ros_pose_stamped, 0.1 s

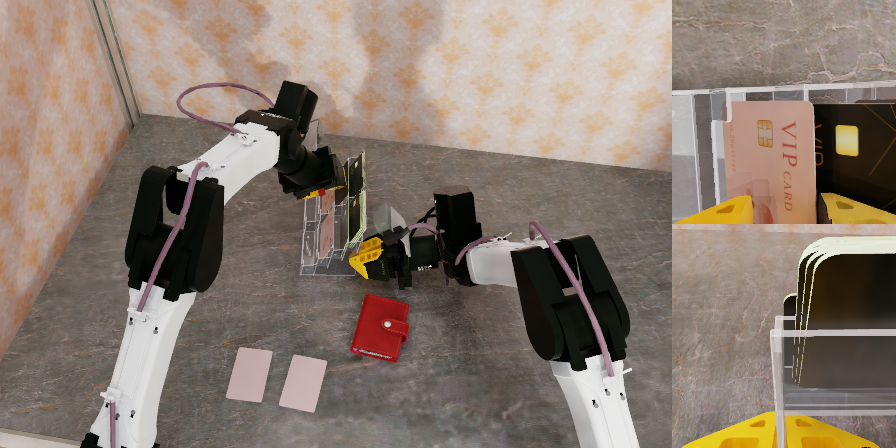R 436 72 44, -14 97 -20, 99 15 1, 2. L 569 143 73, 42 -36 -83, 13 -88 45, 27. Camera -193 -1 868, 64 11 -76, 17 -99 0
right_pose: {position: {x: 0.4365, y: 0.0724, z: 0.0443}, orientation: {x: -0.502, y: -0.588, z: -0.416, w: 0.478}}
right_gripper: {position: 0.0023}
left_pose: {position: {x: 0.5694, y: 0.1435, z: 0.0729}, orientation: {x: 0.950, y: 0.113, z: 0.197, w: 0.212}}
left_gripper: {position: 0.0274}

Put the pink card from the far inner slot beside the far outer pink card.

right_pose: {position: {x: 0.4366, y: 0.0724, z: 0.0443}, orientation: {x: -0.502, y: -0.588, z: -0.416, w: 0.478}}
right_gripper: {position: 0.0000}
left_pose: {position: {x: 0.5683, y: 0.1475, z: 0.0734}, orientation: {x: 0.951, y: 0.115, z: 0.195, w: 0.211}}
left_gripper: {position: 0.0278}
